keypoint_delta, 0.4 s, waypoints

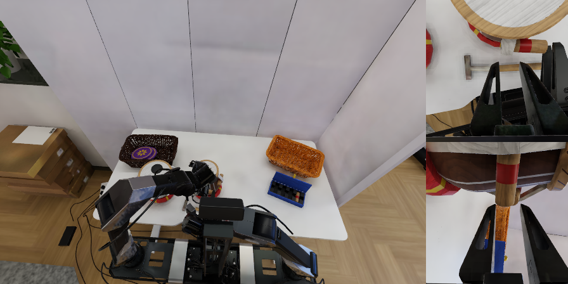R 22 802 372, 15 17 97, 2 -99 17, 26. L -43 749 376, 14 89 44, 97 -4 -25, 22. Camera 928, 2 76 65, 100 -2 0

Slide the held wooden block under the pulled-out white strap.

R505500498501481502500524495 L500498501496498507504497504
